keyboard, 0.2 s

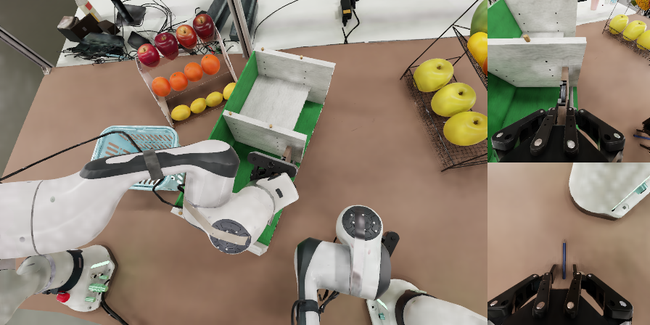R 207 828 -6, 16 98 -10, -56 1 -83, 39. L -8 667 190, 24 81 54, 91 0 -41, 16. Camera 845, -16 93 32, 99 17 0

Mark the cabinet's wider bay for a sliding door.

R> f6 w1 x13 L> a1 f4 s1 x16
